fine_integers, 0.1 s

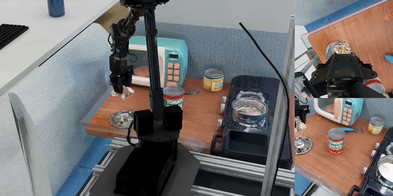R 265 193 93, 0 1 -100, 94 -34 0, 26. Camera -763 -232 673, 83 28 -49, 32 -95 0
26461,19293,9349,-25622,-18072,-26,2561

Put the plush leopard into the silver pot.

26504,18350,9951,-25573,-18094,131,1726
